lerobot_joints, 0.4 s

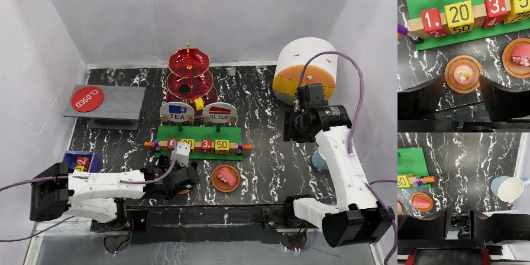R joints 6 64 70 -69 5 10, 219 -295 203, 45 -6 -89, -11 -99 1, 36. L joints -74 70 37 -30 -40 -51, 151 88 70, 72 -16 -68, -23 -97 -1, 73. Camera -189 3 940, 51 1 -86, -1 -100 -2
{"right_j1.pos": 5.8, "right_j2.pos": 64.1, "right_j3.pos": 69.8, "right_j4.pos": -69.3, "right_j5.pos": 5.1, "right_j6.pos": 10.2, "right_grip.pos": 38, "left_j1.pos": -74.1, "left_j2.pos": 70.3, "left_j3.pos": 37.3, "left_j4.pos": -30.0, "left_j5.pos": -40.1, "left_j6.pos": -51.3, "left_grip.pos": 77}

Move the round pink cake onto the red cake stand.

{"right_j1.pos": 5.8, "right_j2.pos": 64.1, "right_j3.pos": 69.8, "right_j4.pos": -69.3, "right_j5.pos": 5.1, "right_j6.pos": 10.2, "right_grip.pos": 38, "left_j1.pos": -74.4, "left_j2.pos": 74.1, "left_j3.pos": 32.2, "left_j4.pos": -21.0, "left_j5.pos": -40.3, "left_j6.pos": -51.5, "left_grip.pos": 76}
